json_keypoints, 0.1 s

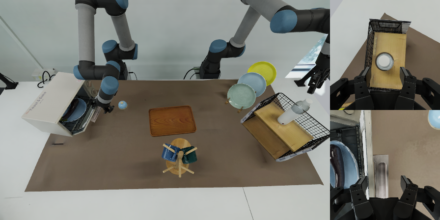R 506 -414 129, -10 -49 -87, 18 85 -50, 60. L 611 636 420, 29 18 -94, 51 -86 -1, 52. Camera 1036 -45 901, -56 3 -83, 4 100 2
{"right": {"points": [517.6, -355.2, 232.8, 498.8, -448.1, 149.0, 512.8, -380.2, 108.9]}, "left": {"points": [576.4, 614.8, 532.6, 629.7, 605.4, 419.7, 593.0, 667.1, 420.1]}}

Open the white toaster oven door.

{"right": {"points": [521.8, -340.3, 210.7, 503.0, -433.0, 126.6, 517.0, -365.1, 86.7]}, "left": {"points": [576.2, 614.7, 532.6, 629.8, 605.4, 419.8, 593.0, 667.1, 420.1]}}
